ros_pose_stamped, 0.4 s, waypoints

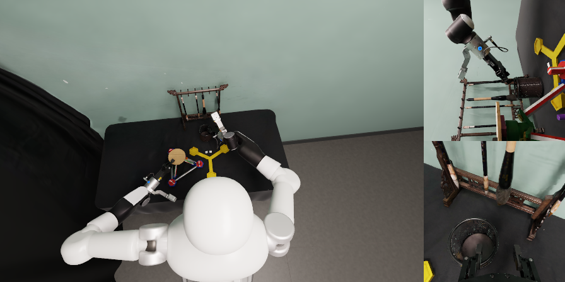R 645 -19 128, 70 36 -62, 46 -89 0, 47. L 412 223 181, 75 -66 0, 1 2 -100, 5. Camera 0 -2 1267, 44 0 -90, -5 -100 -2
right_pose: {position: {x: 0.6453, y: -0.0187, z: 0.1283}, orientation: {x: -0.875, y: -0.211, z: -0.424, w: 0.103}}
right_gripper: {position: 0.0474}
left_pose: {position: {x: 0.4124, y: 0.2232, z: 0.1809}, orientation: {x: -0.287, y: 0.646, z: -0.640, w: 0.300}}
left_gripper: {position: 0.0049}

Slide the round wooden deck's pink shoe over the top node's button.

right_pose: {position: {x: 0.6609, y: -0.0116, z: 0.1058}, orientation: {x: -0.875, y: -0.211, z: -0.424, w: 0.104}}
right_gripper: {position: 0.0209}
left_pose: {position: {x: 0.4133, y: 0.2230, z: 0.1815}, orientation: {x: -0.282, y: 0.646, z: -0.643, w: 0.300}}
left_gripper: {position: 0.0190}
